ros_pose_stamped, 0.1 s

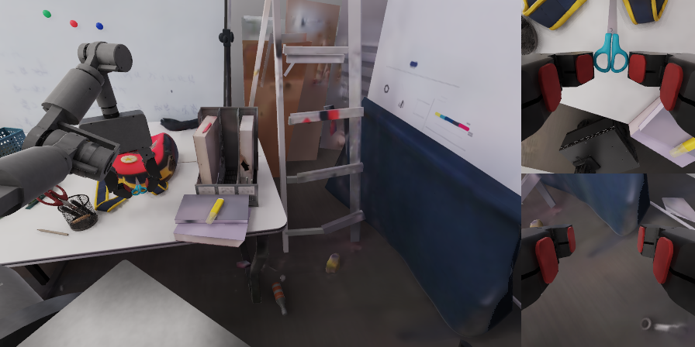R 713 -413 -215, 76 -1 -65, -1 -100 0, 106. L 492 763 93, -1 0 -100, 85 -52 -1, 30. Base. Head 31 35. Camera 123 27 662, 70 42 -57, 51 -86 0
right_pose: {position: {x: 0.7128, y: -0.4129, z: -0.2147}, orientation: {x: 0.907, y: -0.004, z: 0.420, w: 0.003}}
right_gripper: {position: 0.1060}
left_pose: {position: {x: 0.4919, y: 0.7630, z: 0.0928}, orientation: {x: -0.872, y: -0.490, z: 0.002, w: 0.002}}
left_gripper: {position: 0.0303}
base: {forward: 0.0000, left: 0.0000, turn_left: 0.000}
head: {pan: 0.542, tilt: 0.618}

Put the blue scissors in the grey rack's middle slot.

right_pose: {position: {x: 0.7128, y: -0.4130, z: -0.2148}, orientation: {x: 0.907, y: -0.004, z: 0.420, w: 0.003}}
left_pose: {position: {x: 0.4896, y: 0.7625, z: 0.0946}, orientation: {x: -0.872, y: -0.490, z: 0.005, w: 0.003}}
left_gripper: {position: 0.0211}
base: {forward: -0.0002, left: -0.0002, turn_left: 0.000}
head: {pan: 0.540, tilt: 0.618}
